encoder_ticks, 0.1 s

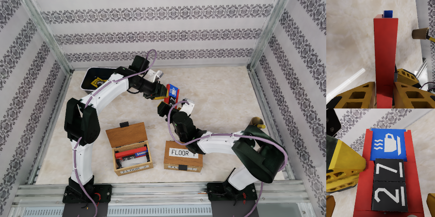R joints 48 86 33 37 30 50, 336 -61 158, 93 28 -24, 6 -77 -64, 90. L joints -29 119 107 -48 41 -24, 386 -33 175, 1 -75 -66, -28 -64 72, 16. Camera -167 -41 893, 56 2 -83, -1 -100 -3
2592,3029,2421,2468,2386,2618,90,1713,3407,3265,1504,2517,1774,16

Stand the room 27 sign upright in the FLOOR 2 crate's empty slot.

2604,3010,2408,2431,2410,2630,91,1726,3382,3268,1490,2527,1792,0
